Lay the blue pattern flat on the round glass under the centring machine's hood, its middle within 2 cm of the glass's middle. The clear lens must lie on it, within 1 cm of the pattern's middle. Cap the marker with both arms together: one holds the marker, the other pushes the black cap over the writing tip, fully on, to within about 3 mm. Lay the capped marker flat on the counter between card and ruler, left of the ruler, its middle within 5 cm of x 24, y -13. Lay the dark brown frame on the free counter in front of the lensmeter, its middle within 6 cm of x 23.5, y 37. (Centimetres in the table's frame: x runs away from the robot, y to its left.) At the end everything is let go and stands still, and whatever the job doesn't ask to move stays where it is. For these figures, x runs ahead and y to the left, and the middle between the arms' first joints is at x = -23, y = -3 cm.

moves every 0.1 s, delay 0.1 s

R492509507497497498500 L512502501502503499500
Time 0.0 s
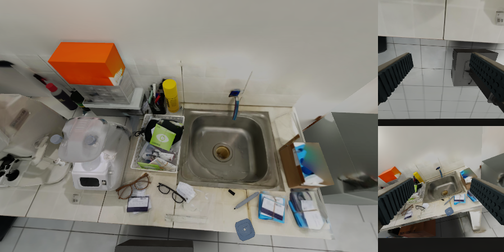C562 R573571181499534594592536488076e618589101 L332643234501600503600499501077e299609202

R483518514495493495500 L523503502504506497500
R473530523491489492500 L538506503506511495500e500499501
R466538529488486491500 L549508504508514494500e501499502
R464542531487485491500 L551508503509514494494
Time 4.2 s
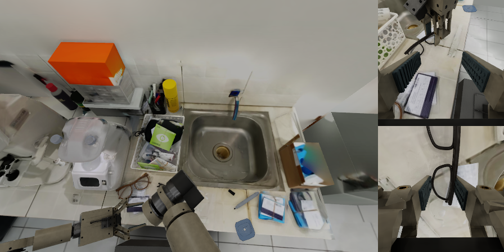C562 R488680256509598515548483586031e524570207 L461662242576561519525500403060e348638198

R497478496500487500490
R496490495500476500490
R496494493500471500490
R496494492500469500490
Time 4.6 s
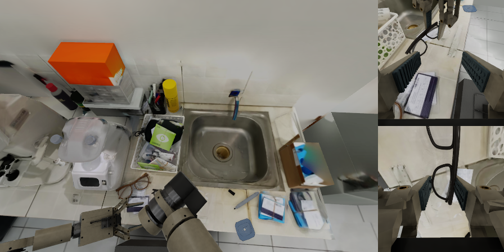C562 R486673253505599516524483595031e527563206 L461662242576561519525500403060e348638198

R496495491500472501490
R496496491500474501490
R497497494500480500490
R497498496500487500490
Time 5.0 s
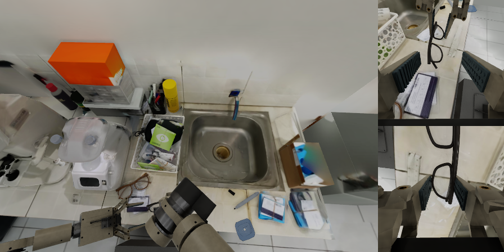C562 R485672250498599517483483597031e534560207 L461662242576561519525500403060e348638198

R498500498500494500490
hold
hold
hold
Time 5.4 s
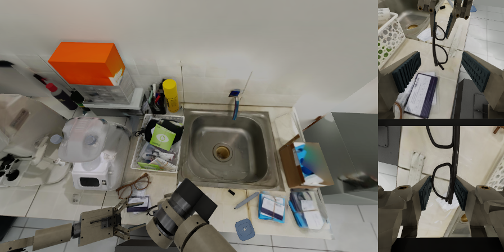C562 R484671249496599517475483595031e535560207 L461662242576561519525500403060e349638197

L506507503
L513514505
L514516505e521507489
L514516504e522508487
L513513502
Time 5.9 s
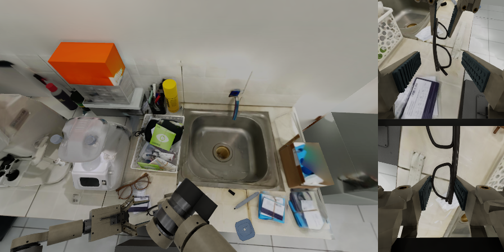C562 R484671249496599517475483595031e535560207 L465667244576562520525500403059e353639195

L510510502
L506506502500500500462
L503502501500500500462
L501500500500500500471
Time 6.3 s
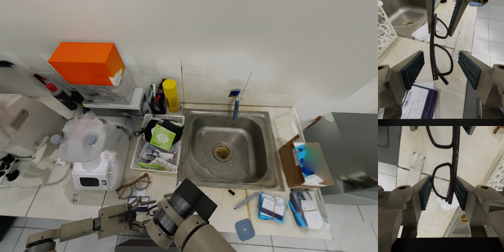C562 R484671249496599517475483595031e535560207 L469671245576561519525500403041e358640193

L500500500500501500489e504502496
L500500500500500500491e504502496
L501500500500500500491
L500500500500500500491
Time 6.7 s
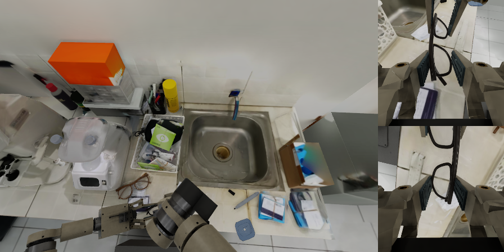C562 R484671249496599517475483595031e535560207 L469671245576562519525500403031e359640193

hold
hold
hold
hold
R500499500500500500517
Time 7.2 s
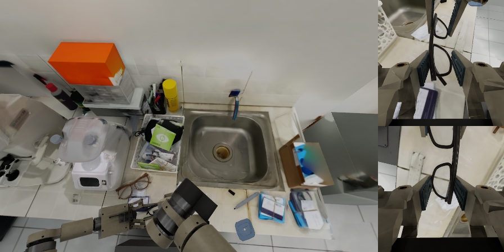C562 R484671249496599517475483595031e535560207 L469671245576562519525500403031e358640193

R500498500500500500517
R500494500500500500513
R500490500
R505480501 L484499499500501500490
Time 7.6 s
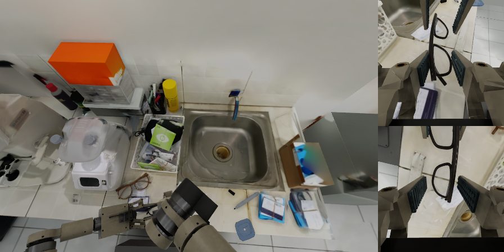C562 R484670249496599517475483595046e536559207 L469671245576562519525500403031e357640193

R509471501 L467497498
R526483501499497500500 L450497499500502500490
R542498502497495499500 L439496498500503500490
R548503502497496499500 L435496499500503500490e452510492
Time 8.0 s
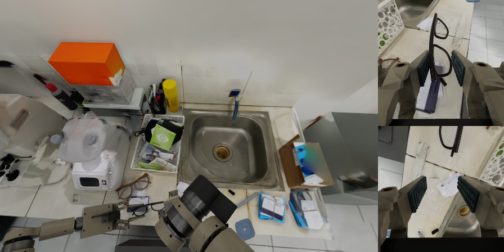C562 R492662249496599515472485595046e543554205 L453669244577561517522500402031e344643193

R547504502497496499500 L435496498e453506490
R548504502497496498500 L436497498500502500490
R547504501497496499500 L435499500500503501490
R547504501497495499500 L434499502
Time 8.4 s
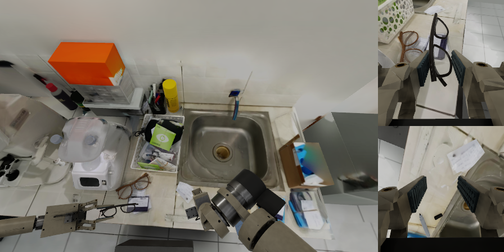C562 R513664249497599510465490593046e558555205 L425668243578561513517499402031e323644189

R548505502497496499500 L434500502
R548505502497496499496 L435503502500498500490
R547504501497496499500 L435504503500496500490
R547504501497496499500 L435506504500495500490
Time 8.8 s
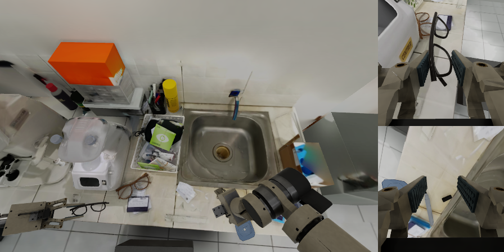C562 R533666249498600505458495590044e572557203 L397668244578561514518499402031e302641183

R547505501497496498500 L435507504500496500490
R538504501497497499500 L435507504500496501490
R528502501498498499500 L435507505500496501490
R514501501 L436507504500496500490
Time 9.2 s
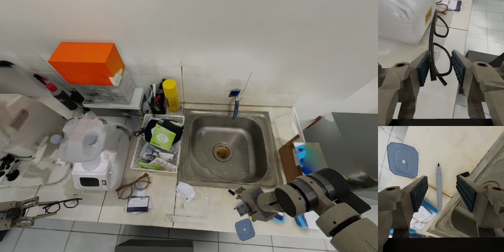C562 R551668249500600501452500588043e580560200 L369670246577561519524500403031e288636173

R503500501 L438506504500496500490
L453505503499497500490
L467503503499497500490
L484501502
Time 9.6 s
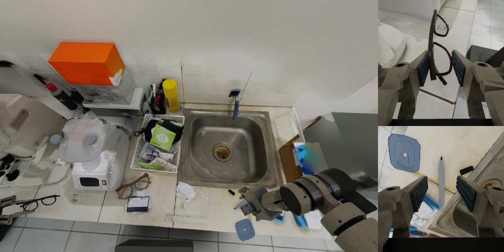C562 R553668250501600500452500588043e581560200 L346673248576561522529499404031e281632168

L496501500
hold
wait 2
R500513500500499500490 L495509501
R500525499500499500490 L489518502
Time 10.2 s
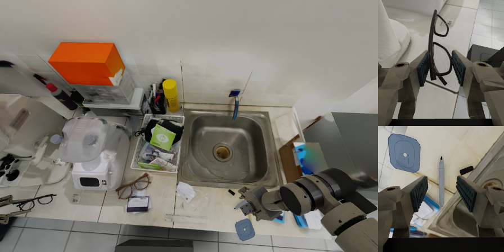C562 R553669250501600500452500588041e581561200 L343674248575561523530499405031e280631167

R501527498499499500491 L492516501
R500525499 L497513500
R500518500 L499508500500500500524
R500513499 L500503500500500500524
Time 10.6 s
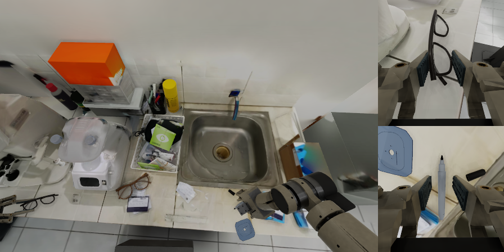C562 R553679250500600500451500587032e581566202 L341680249575561523530499405033e281633167

R500508500500500500477 L500501500500500500519
R500503500500500500477
R500501500500500500486
hold
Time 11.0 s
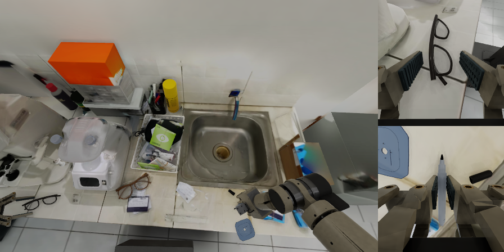C562 R553682250501600500451500587012e581568203 L341680249575561523530499405054e282633167

hold
hold
R499485500 L498485499
R499470500 L495469498
R493475500501509500504 L518470498501501500500
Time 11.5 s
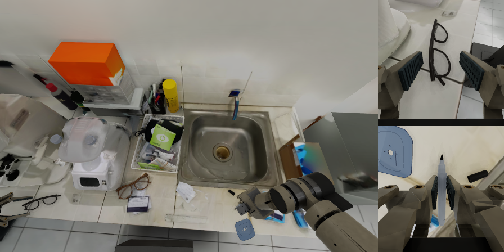C562 R553678249501600499451501587012e580566203 L340676248576561523530499405054e281632167

R487485499501518500500 L542476498501502500500
R479493498500527500500 L555484497500503500492
R473498498500534500500 L559489498500503500492
R468500497500538500500 L561490497500503500489
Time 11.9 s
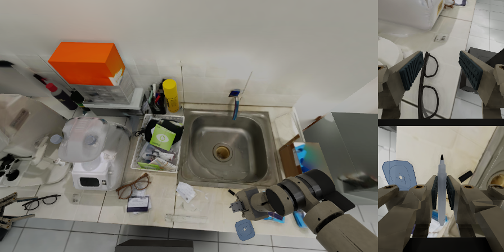C562 R546672249500600500483500598012e576561202 L358667247576562521527499404050e283632171

R465500497500542500500 L561489497500503500494
R465499497500543500500 L562490497501503500493
R465499497500543500500 L562491497
R465500497500543499500 L562491495
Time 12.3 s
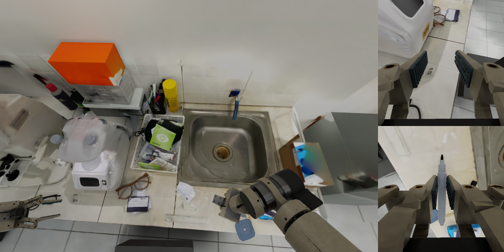C562 R531672248500600500547500589012e564558205 L384664246576562519524500403040e294637180

R465500497500543499500 L562491495
R464499497501542500500 L562493494500499499500
R464499497501542500500 L562494494e548513515
R465500497500543500500 L562495493
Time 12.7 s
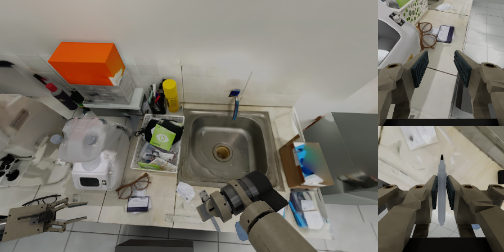C562 R515672247500600500592500540012e550557206 L411661243576562519525500403039e311642187

R465500497500543500500 L562495493500499500500
R465499497500543500500 L562497493500498500500
R465499497500543500500 L563499493500497499500
R465499497500543499500 L561500493500497499500
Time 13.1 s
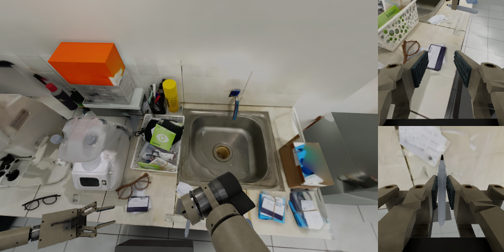C562 R499672245499600500596500473012e536557205 L437660241576562522528500404039e333645191

R465500496500543499500 L560502492500497500500
R467500497500539500500e475509496 L547502494500497500500e549502489
R470500498500535500500e479510497 L534501495e538502487
R475500497500528500500 L518501497
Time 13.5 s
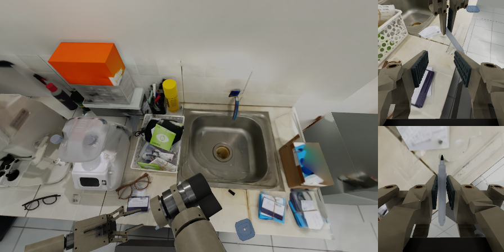C562 R485671244500600500561500421012e524560203 L459661238575562525532500405039e353646189

R481500498500522500500 L504500499
R488500499500515500500
R492500499500509500500
R496500499500504500500
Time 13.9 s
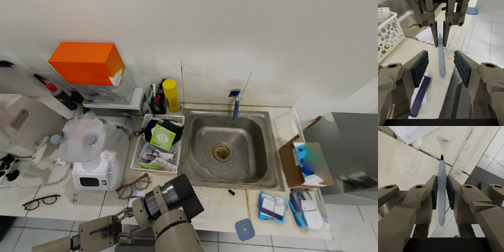C562 R478671244500600500536500407012e518562202 L462661238575561525532500405039e357646187

hold
hold
hold
L507507503
L513514505
